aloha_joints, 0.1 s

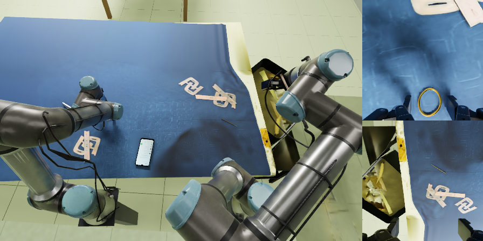R joints 45 -126 110 -94 -70 -41, 375 -407 419, 46 1 -89, 0 100 2, 88. L joints 78 -73 123 -140 -90 8, 493 383 9, -1 0 -100, 34 94 0, 57. Camera -120 -37 1059, 49 0 -87, -1 -100 0
[1.366, -1.268, 2.144, -2.444, -1.574, 0.144, 0.65, 0.791, -2.199, 1.927, -1.645, -1.226, -0.712, 1.00]

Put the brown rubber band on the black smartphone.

[1.367, -1.273, 2.145, -2.441, -1.574, 0.144, 0.64, 0.791, -2.199, 1.927, -1.645, -1.226, -0.712, 1.00]
